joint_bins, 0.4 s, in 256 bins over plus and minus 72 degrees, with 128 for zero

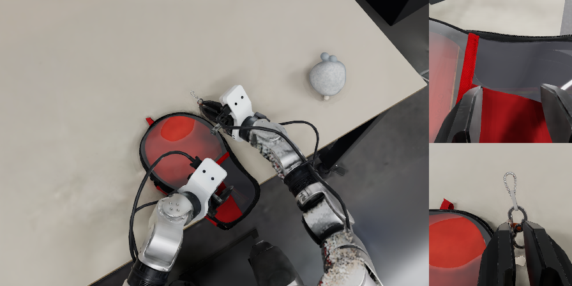R joints -30 -26 7 39 32 9 24, 435 -178 42, 89 35 -29, 30 -94 -18, 7. L joints -43 7 -43 7 -16 55 -31, 279 -123 38, 17 -73 -66, -96 -26 4, 40. Camera 110 3 844, 29 -18 -94, -54 -84 0

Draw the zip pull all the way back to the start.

125 129 129 131 127 127 126 0 138 131 136 110 128 129 135 157
